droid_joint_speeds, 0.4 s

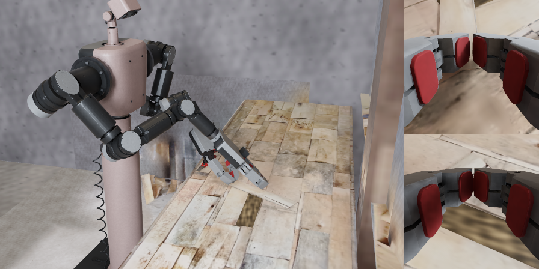R joints -53 101 -157 78 0 -71 -134, 627 -59 84, 62 28 -73, 42 -91 0, 11. L joints -81 -109 155 -108 38 79 -26, 475 56 20, 62 -34 -71, -48 -88 0, 14. Camera 939 -1620 855, -32 88 -34, 94 34 0

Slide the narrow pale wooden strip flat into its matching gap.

[-0.09, 0.09, 0.17, -0.55, -0.13, 0.81, -0.31, 0.88, -0.03, 0.10, 0.05, -0.14, -0.24, 0.02, 0.21, 0.87]
